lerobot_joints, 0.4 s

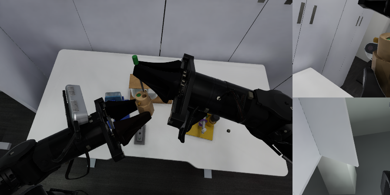R joints 36 79 -69 -73 -44 -93, 242 47 609, 20 97 14, -95 16 25, 2. L joints -39 52 -36 52 -24 -68, 211 46 523, 52 -86 4, -81 -47 35, 30. Camera 83 24 858, 42 4 -91, 9 -100 0
{"right_j1.pos": 36.4, "right_j2.pos": 78.8, "right_j3.pos": -69.2, "right_j4.pos": -73.2, "right_j5.pos": -44.4, "right_j6.pos": -92.5, "right_grip.pos": 2, "left_j1.pos": -39.0, "left_j2.pos": 52.0, "left_j3.pos": -36.1, "left_j4.pos": 52.3, "left_j5.pos": -23.9, "left_j6.pos": -68.1, "left_grip.pos": 30}

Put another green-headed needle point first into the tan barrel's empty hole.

{"right_j1.pos": 37.0, "right_j2.pos": 77.5, "right_j3.pos": -66.7, "right_j4.pos": -71.4, "right_j5.pos": -43.4, "right_j6.pos": -94.7, "right_grip.pos": 0, "left_j1.pos": -39.0, "left_j2.pos": 52.0, "left_j3.pos": -36.1, "left_j4.pos": 52.3, "left_j5.pos": -23.9, "left_j6.pos": -68.1, "left_grip.pos": 0}
